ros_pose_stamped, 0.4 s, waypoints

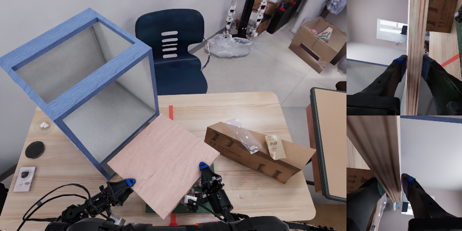R 240 -90 213, 94 33 -11, 8 9 99, 17. L 196 128 194, 49 -87 5, -10 -11 -99, 16. Camera -2 1 925, 52 0 -85, -2 -100 -1
right_pose: {position: {x: 0.2400, y: -0.0904, z: 0.2134}, orientation: {x: 0.413, y: 0.619, z: 0.533, w: 0.402}}
right_gripper: {position: 0.0168}
left_pose: {position: {x: 0.1961, y: 0.1281, z: 0.1941}, orientation: {x: -0.219, y: 0.655, z: -0.710, w: 0.135}}
left_gripper: {position: 0.0165}

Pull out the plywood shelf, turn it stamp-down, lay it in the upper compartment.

right_pose: {position: {x: 0.2326, y: -0.0829, z: 0.2080}, orientation: {x: 0.414, y: 0.574, z: 0.575, w: 0.411}}
right_gripper: {position: 0.0000}
left_pose: {position: {x: 0.1919, y: 0.1364, z: 0.2043}, orientation: {x: -0.183, y: 0.680, z: -0.690, w: 0.165}}
left_gripper: {position: 0.0000}
